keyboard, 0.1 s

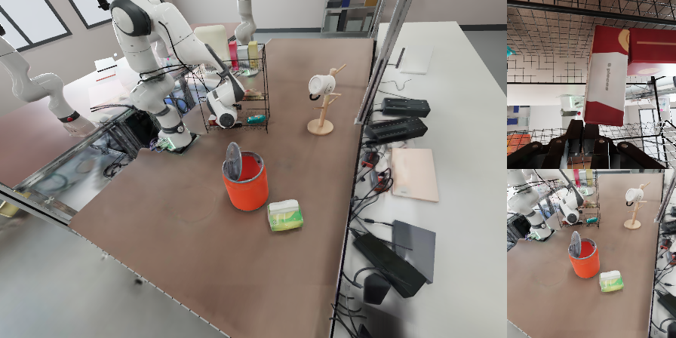R -207 605 1059, -9 34 94, -100 -3 -8, 0. Camera 748, -8 76 65, 99 11 0

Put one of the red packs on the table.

> a1 r1 s1 z40
